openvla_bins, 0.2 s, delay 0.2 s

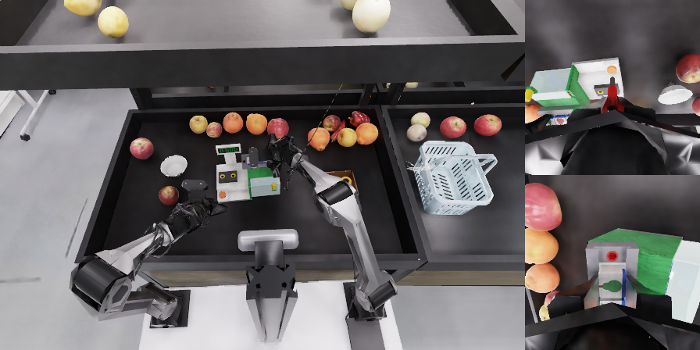R 32 -63 1152, -14 8 99, 9 99 -7, 30. L -178 93 991, 7 -10 99, -100 -4 7, 12. Camera 1084, -2 -54 -84

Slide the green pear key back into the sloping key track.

128 128 128 128 128 128 130 128 128 128 128 128 128 0
